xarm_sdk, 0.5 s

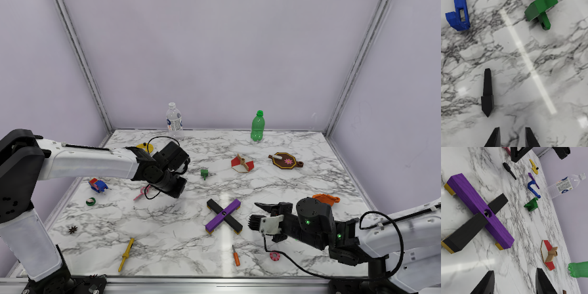R 190 -119 102, 62 69 -37, 64 -16 75, 33. L 305 150 69, 46 -12 -88, -42 -90 -9, 24. Camera -174 1 659, 77 -1 -64, 0 -100 1
right.set_servo_cartesian([190.5, -118.8, 102.0, 116.5, -32.8, 123.2])
right.set_gripper_position(297)
left.set_servo_cartesian([304.9, 150.3, 68.9, -174.2, -27.8, -27.5])
left.set_gripper_position(218)

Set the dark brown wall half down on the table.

right.set_servo_cartesian([190.4, -118.9, 101.7, 116.6, -32.9, 123.1])
right.set_gripper_position(299)
left.set_servo_cartesian([376.8, 191.8, 101.0, -176.0, -29.8, -18.1])
left.set_gripper_position(206)
